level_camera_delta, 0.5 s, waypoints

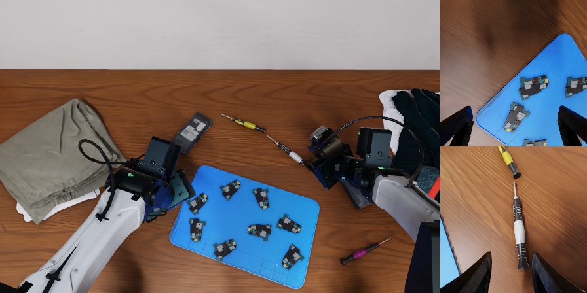R 236 753 373, -45 70 56, 76 -3 65, 37. L -115 732 265, 9 95 30, 86 -22 46, 76. Camera 837, 0 88 48, 100 0 0

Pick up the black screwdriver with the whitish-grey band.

R499524525498490504499 L547539520471480504499
